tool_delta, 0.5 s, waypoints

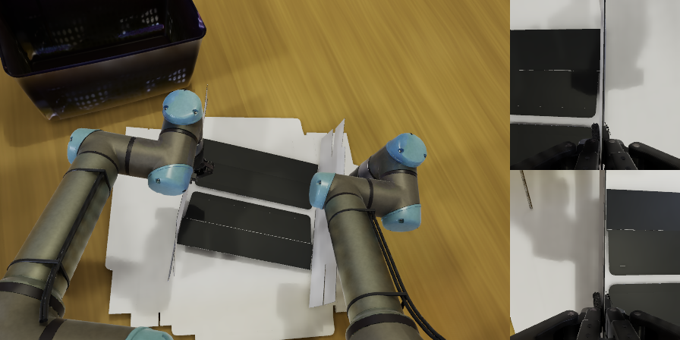R 387 969 414, -15 99 2, -98 -15 13, 4. L -15 958 450, 5 100 0, -99 5 14, 3. Camera 1114, 15 88 45, 99 -16 0

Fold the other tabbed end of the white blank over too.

R495527501506499501497 L495514502501500501497
